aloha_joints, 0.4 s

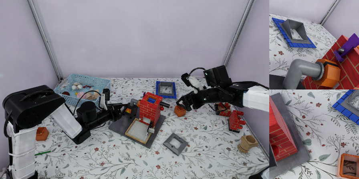R joints 26 80 56 -21 -10 -7, 338 -201 184, 56 47 -68, 61 -79 -3, 82. L joints -38 115 35 76 12 -32, 351 85 127, 65 -76 -6, -63 -57 53, 49. Camera -184 17 678, 77 1 -64, 1 -100 -1
[-0.659, 2.015, 0.611, 1.332, 0.208, -0.555, 0.53, 0.447, 1.391, 0.980, -0.361, -0.183, -0.121, 0.87]

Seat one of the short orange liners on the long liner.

[-0.659, 2.015, 0.611, 1.332, 0.208, -0.555, 0.53, 0.383, 1.533, 1.064, -0.449, -0.079, -0.066, 0.91]
